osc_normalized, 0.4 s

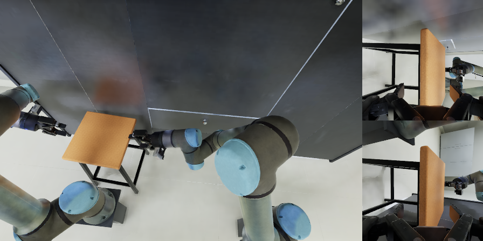R 274 255 358, 6 90 -42, 3 42 91, 88. L 293 595 357, 3 -91 -42, -3 -42 91, 88. Camera -104 19 1160, 54 3 -84, 10 -99 3

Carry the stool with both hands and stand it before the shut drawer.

[0.006, 0.111, -0.048, -0.001, 0.000, -0.010, -0.41, 0.012, -0.121, -0.056, 0.002, 0.030, -0.062, -0.40]
